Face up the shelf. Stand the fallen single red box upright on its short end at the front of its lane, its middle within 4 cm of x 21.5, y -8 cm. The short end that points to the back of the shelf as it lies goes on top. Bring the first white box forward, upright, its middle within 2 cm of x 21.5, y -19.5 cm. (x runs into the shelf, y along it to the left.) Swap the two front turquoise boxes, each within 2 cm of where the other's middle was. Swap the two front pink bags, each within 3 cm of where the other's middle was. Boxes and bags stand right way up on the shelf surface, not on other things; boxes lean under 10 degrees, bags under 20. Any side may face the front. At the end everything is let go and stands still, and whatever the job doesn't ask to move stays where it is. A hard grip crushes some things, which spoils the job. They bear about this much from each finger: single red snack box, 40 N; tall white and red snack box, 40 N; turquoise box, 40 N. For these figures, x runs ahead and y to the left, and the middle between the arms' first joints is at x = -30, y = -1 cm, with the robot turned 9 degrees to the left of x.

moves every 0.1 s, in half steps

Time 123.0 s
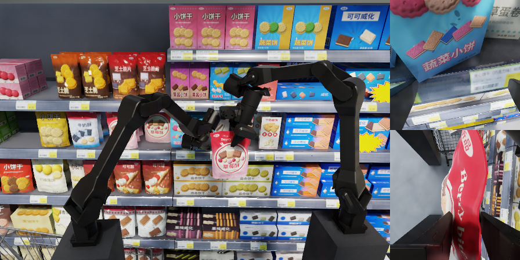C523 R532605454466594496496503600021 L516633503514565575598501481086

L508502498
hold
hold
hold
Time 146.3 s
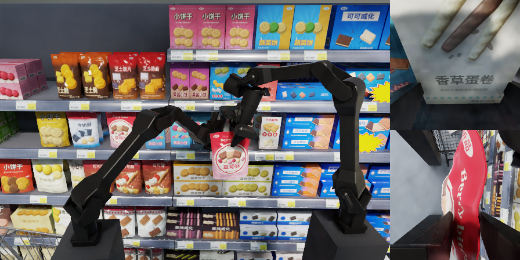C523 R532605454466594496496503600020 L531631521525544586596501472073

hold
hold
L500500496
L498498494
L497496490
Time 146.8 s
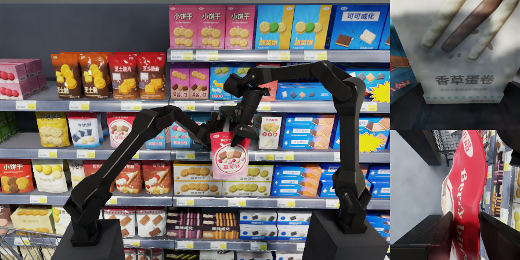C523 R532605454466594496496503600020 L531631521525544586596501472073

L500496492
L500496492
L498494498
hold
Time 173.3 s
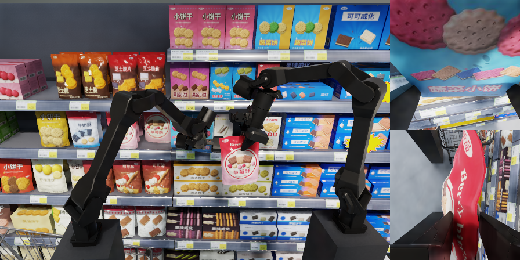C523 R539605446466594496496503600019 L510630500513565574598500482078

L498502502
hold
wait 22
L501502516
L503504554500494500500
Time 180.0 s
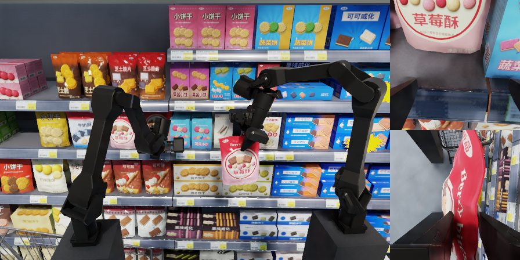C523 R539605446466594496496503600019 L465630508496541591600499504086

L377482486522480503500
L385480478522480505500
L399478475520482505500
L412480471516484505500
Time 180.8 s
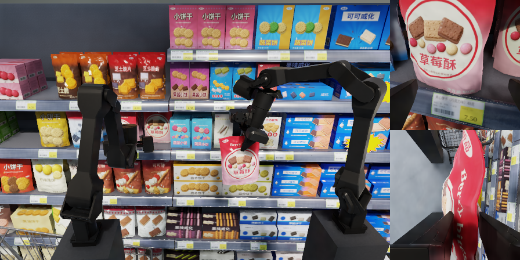C523 R539605446466594496496503600019 L434622501477520595597500523086

hold
hold
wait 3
L497500510
L493500522
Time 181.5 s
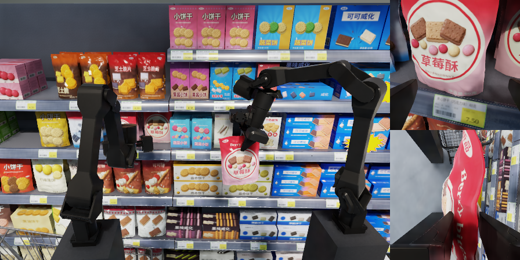C523 R539605446466594496496503600019 L434622502476519595597500524086

L491498528500496500500
L493502528
L491500528
L491502528500496500500
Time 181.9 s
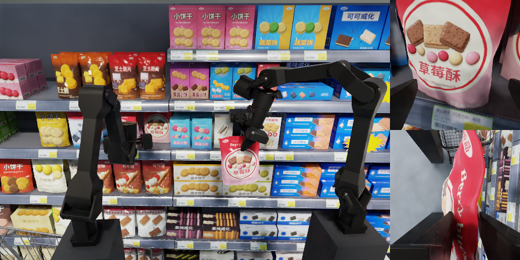C523 R539605446466594496496503600019 L432622508475520595597500526086

L494500530
L495500520
L493498518500498500500
L493500522
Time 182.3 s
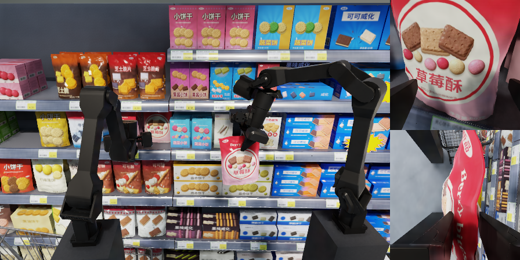C523 R539605446466594496496503600019 L430623512473520594596500528086

L491500528500496500500
L495500522
L493500520
L491498526500498500500
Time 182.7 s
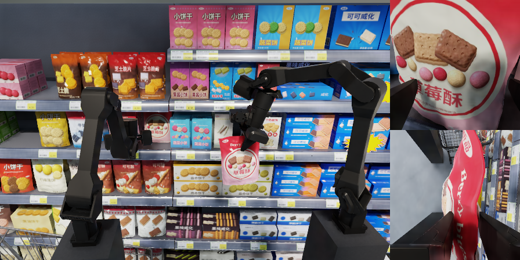C523 R539605446466594496496503600019 L429623517471520594596500529086

L491500528
L495500514
L494500500500498500500
L494502494
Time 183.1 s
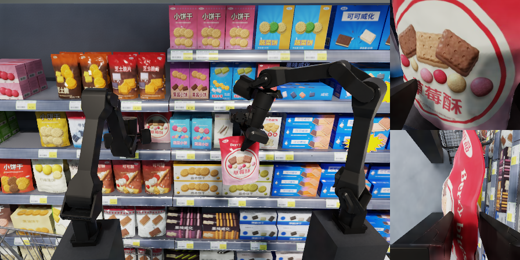C523 R539605446466594496496503600019 L428623519470520593595500531086

L494500494
L493500486
L493498480
L495498480
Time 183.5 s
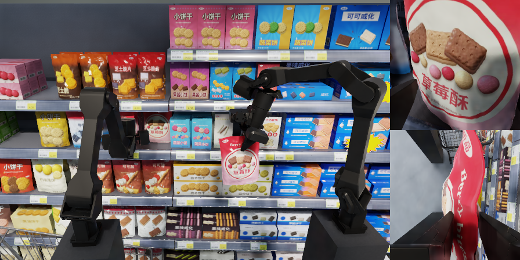C523 R539605446466594496496503600019 L426623516469520593595500531086

L497498484
L495500484
L495498484
L497500486
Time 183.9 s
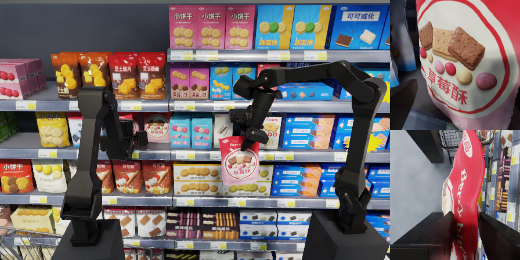C523 R539605446466594496496503600019 L425623513469520593595500531086

L497500488
L495500488
L497502488
L497500490500498500500
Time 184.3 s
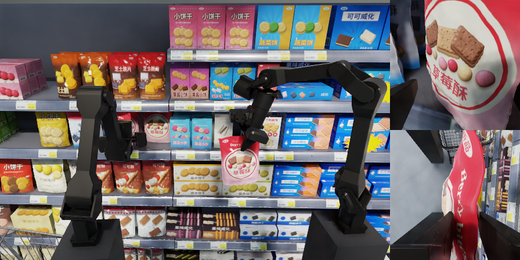C523 R539605446466594496496503600019 L424623511469520593595500531086

L500500492
L500500492
L500498494
L498498494
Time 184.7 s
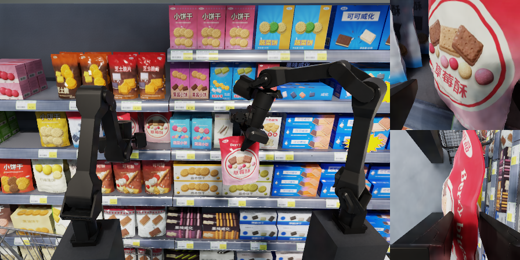C523 R539605446466594496496503600019 L424623510469520593595500532086

L498500492
L498500492
L500500492
L498498492
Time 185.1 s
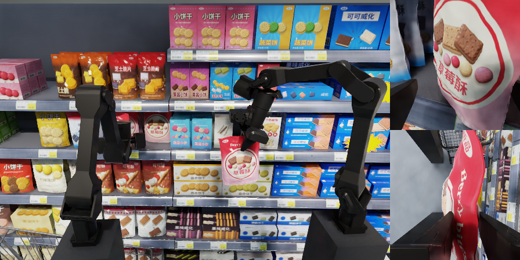C523 R539605446466594496496503600019 L423623508468520593595500532086

L499500490
L498498492
L498500496
hold
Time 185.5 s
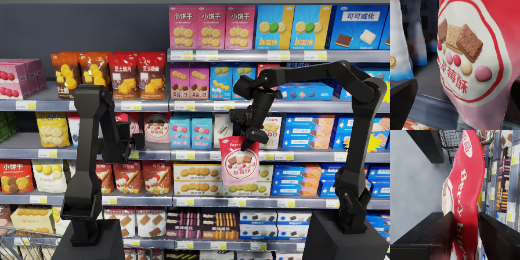C523 R539605446466594496496503600019 L423623507468520593595500532086

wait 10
L506500502
L512500503
L505500512
L495502516
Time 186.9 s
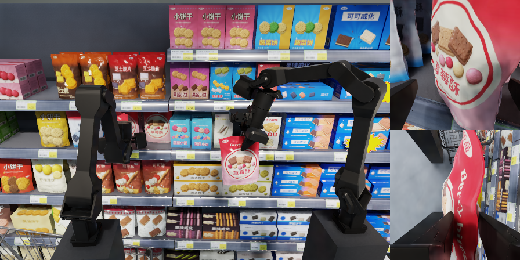C523 R539605446466594496496503600019 L424622508469520593595500532086

L491502517500498500500
L495500514
L495502514
L495500514
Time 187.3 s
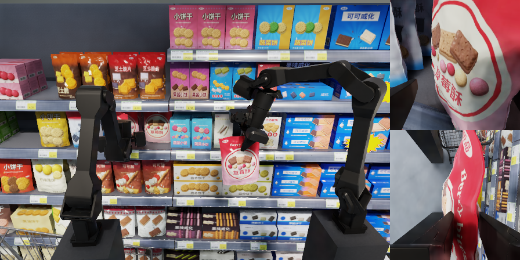C523 R539605446466594496496503600019 L423622511468520593594500533086

L495502512
L495502510
L497502510
L496500508
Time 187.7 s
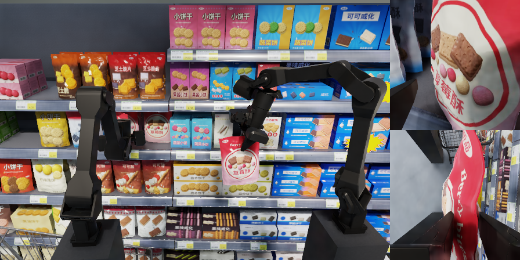C523 R539605446466594496496503600019 L422622513468520593594500533086

L498500506
L498502506
L496502508500498500500
L497502510
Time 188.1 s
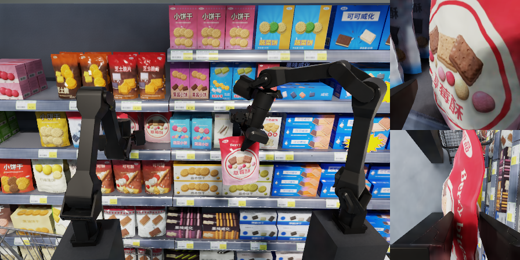C523 R539605446466594496496503600019 L422623515468520593594500533086

L494504508
L494502508
L497500510
L496502508
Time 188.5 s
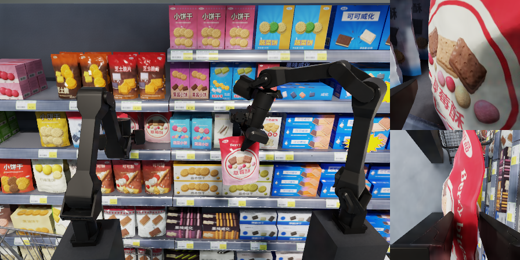C523 R539605446466594496496503600019 L421623516467520592594500534086

L494502508
L496502504
hold
hold
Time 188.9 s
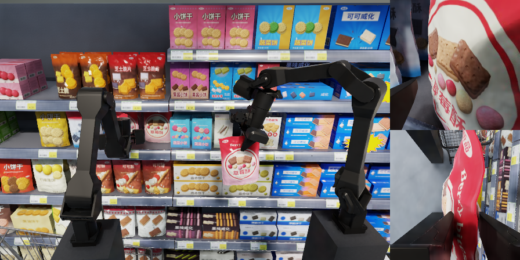C523 R539605446466594496496503600019 L421623517467520592594500534086

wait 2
L500502500498498500492
L500500500500498500492
L500500502500500500485
L500498500500500500485
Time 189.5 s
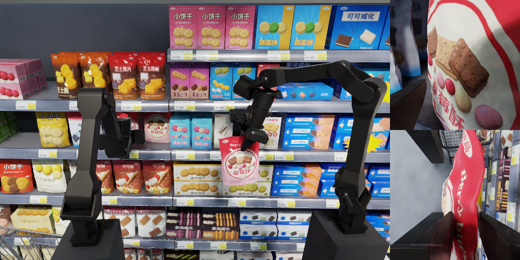C523 R539605446466594496496503600019 L421623517467520592594500534064

L500500500500500500485
L502500500500500500485
L500500500500500500492
L500500500500500500485
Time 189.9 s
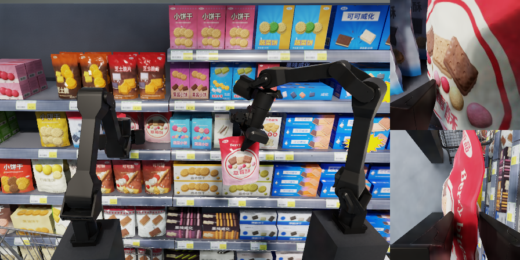C523 R539605446466594496496503600019 L421623517467520592594500534049

L500498500500500500485
L500500500500500500485
L502500500500500500485
L500498500500500500492
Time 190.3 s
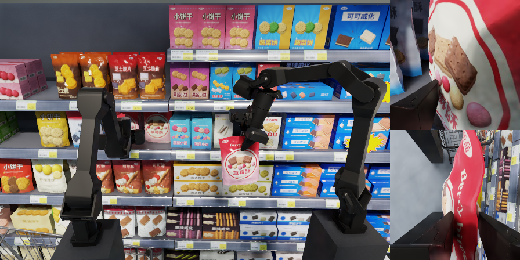C523 R539605446466594496496503600019 L420623517466520592594500534044

L500500500500500500492
L500496500500500500492
L500492500
L500494496
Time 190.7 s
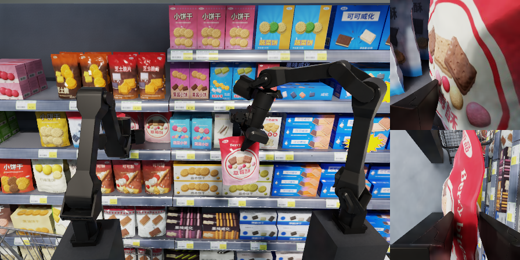C523 R539605446466594496496503600019 L420622517466520592594500534044

L498498492
L499500488
L499500488
L497498490
